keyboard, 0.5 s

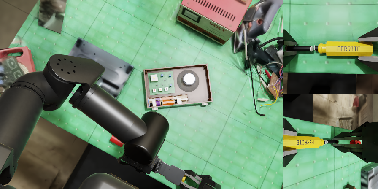R 141 1038 -116, -70 61 37, 47 0 88, 25. L 14 1036 -50, 8 100 -4, -46 0 -89, 11. Camera 1059, 0 99 16, 100 0 0

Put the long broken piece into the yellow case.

R> x25 L> d9 s4 i1 x11
